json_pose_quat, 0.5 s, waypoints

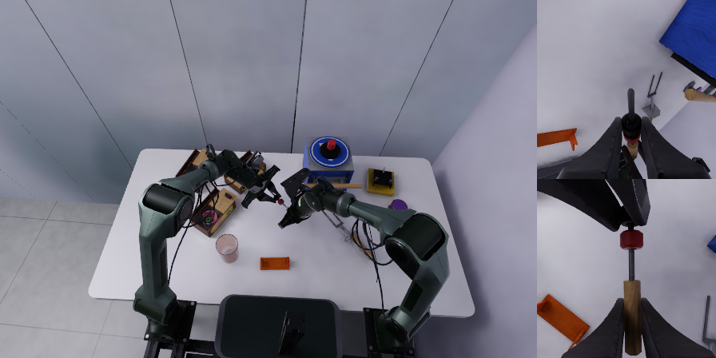R 304 -37 119, 23 22 -95, 68 -73 -1, 14. L 365 27 124, -3 -65 -76, 59 -62 52, 19. Camera -146 17 981, 56 3 -83, 5 -100 0
{"right": {"position": [0.304, -0.037, 0.119], "rotation": [0.062, -0.918, -0.361, -0.150], "gripper": 0.014}, "left": {"position": [0.365, 0.027, 0.124], "rotation": [0.328, 0.893, 0.285, -0.119], "gripper": 0.019}}

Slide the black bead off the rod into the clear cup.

{"right": {"position": [0.304, -0.035, 0.119], "rotation": [0.065, -0.918, -0.361, -0.154], "gripper": 0.000}, "left": {"position": [0.407, 0.068, 0.124], "rotation": [0.327, 0.893, 0.286, -0.118], "gripper": 0.000}}
